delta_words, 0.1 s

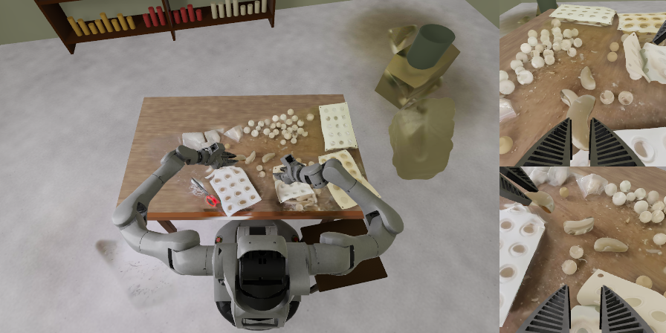R 124 1162 657, -35 79 49, 78 -4 62, 39. L -101 1170 744, 64 67 37, 43 8 -90, 24. Camera 1288, -2 86 51, 100 2 0

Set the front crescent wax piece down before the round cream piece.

R right 61 down 6 away 57 tipnear 10 cw 12 tipright 1 open 2 L left 43 down 18 away 44 tipnear 4 ccw 10 close 10
